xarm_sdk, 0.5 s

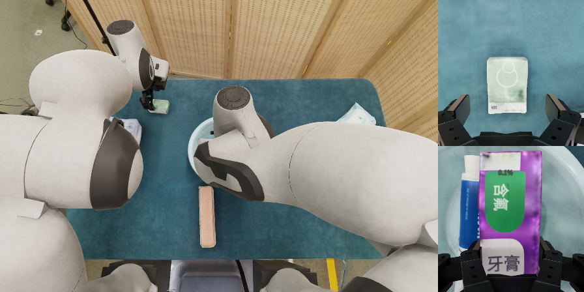R 417 -52 98, -2 0 -100, -99 -12 2, 50. L 642 229 69, 0 -1 -100, -100 8 0, 78. Camera 151 -29 839, 37 1 -93, 3 -100 0
right.set_servo_cartesian([417.2, -52.1, 97.7, 179.0, 0.0, -82.9])
right.set_gripper_position(502)
left.set_servo_cartesian([641.9, 229.2, 69.1, -179.9, -0.4, -94.4])
left.set_gripper_position(781)

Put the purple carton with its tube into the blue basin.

right.set_servo_cartesian([418.5, -49.8, 88.4, 180.0, 0.1, -84.4])
right.set_gripper_position(500)
left.set_servo_cartesian([641.8, 229.2, 69.4, -179.9, -0.4, -94.4])
left.set_gripper_position(783)
